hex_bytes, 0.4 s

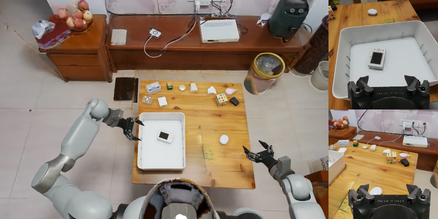R 438 1089 354, -25 57 78, 95 0 31, 86. L -107 1180 443, 66 75 -8, -15 2 -99, 84. Camera 1298, 1 90 44, 100 -1 0

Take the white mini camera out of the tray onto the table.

7EF80F8047F87FB7F22518B5713A676677BF9AB300
